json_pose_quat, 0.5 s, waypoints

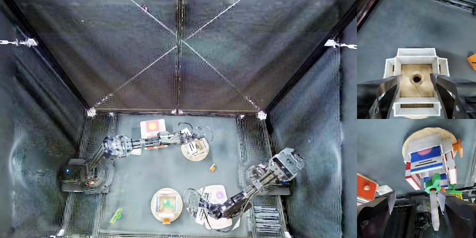R -151 -71 216, 22 60 -77, -94 34 0, 56. L 190 -114 91, 20 -53 -82, -93 -36 0, 45. Camera -224 9 1256, 44 -1 -90, 1 -100 2
{"right": {"position": [-0.151, -0.071, 0.216], "rotation": [0.281, -0.539, 0.770, 0.196], "gripper": 0.056}, "left": {"position": [0.190, -0.114, 0.091], "rotation": [0.169, 0.785, -0.542, 0.246], "gripper": 0.045}}

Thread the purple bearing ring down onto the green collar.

{"right": {"position": [-0.102, -0.235, 0.102], "rotation": [0.235, -0.670, 0.664, 0.234], "gripper": 0.058}, "left": {"gripper": 0.046}}
